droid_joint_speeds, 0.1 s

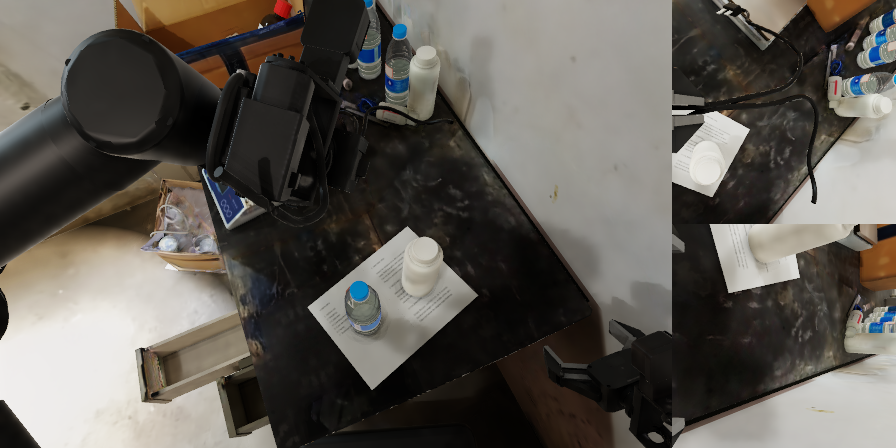R joints 54 -7 -42 -160 -22 48 31, 257 -328 129, 80 21 -57, 26 -97 1, 107. L joints -125 30 -92 -95 179 48 76, 429 1 420, 41 -20 -89, -44 -90 0, 8. Camera 152 -15 832, 44 7 -89, -7 -99 -11

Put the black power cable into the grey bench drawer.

[0.00, 0.00, 0.00, 0.00, 0.00, 0.00, 0.00, 0.00, 0.00, 0.00, 0.00, 0.00, 0.00, 0.00, 0.00, 1.00]
